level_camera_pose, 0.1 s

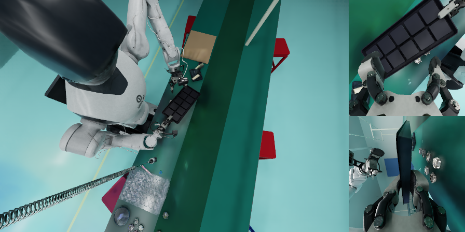R -30 892 260, 59 11 80, -7 99 -9, 16. L 31 784 438, 22 77 -60, -94 0 -35, 95. Camera 1010, -1 96 29, 100 1 0
R493723315559511580493599491016 L508696359522577440406500465095

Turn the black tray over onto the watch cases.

R487729320546512588495599490000 L508696359522577440406500465096
